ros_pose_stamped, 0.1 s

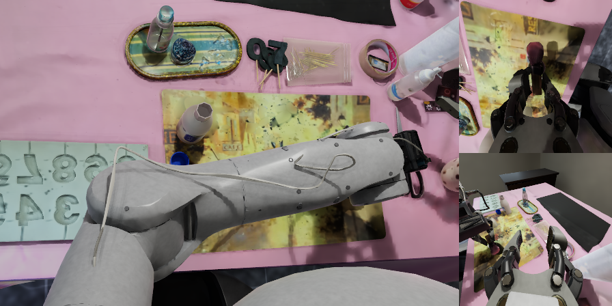R 411 -388 220, 49 85 -17, 87 -50 0, 51. L 273 -246 92, 7 -40 -91, -98 -17 0, 19. Camera 157 210 849, 21 -29 -93, -8 -96 28
right_pose: {position: {x: 0.4108, y: -0.3878, z: 0.2198}, orientation: {x: -0.662, y: -0.383, z: -0.558, w: 0.324}}
right_gripper: {position: 0.0506}
left_pose: {position: {x: 0.2729, y: -0.2460, z: 0.0920}, orientation: {x: 0.750, y: -0.628, z: 0.158, w: 0.133}}
left_gripper: {position: 0.0191}

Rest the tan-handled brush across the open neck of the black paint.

right_pose: {position: {x: 0.4109, y: -0.3876, z: 0.2199}, orientation: {x: -0.662, y: -0.382, z: -0.558, w: 0.323}}
right_gripper: {position: 0.0515}
left_pose: {position: {x: 0.2720, y: -0.2459, z: 0.0901}, orientation: {x: 0.750, y: -0.629, z: 0.158, w: 0.132}}
left_gripper: {position: 0.0496}
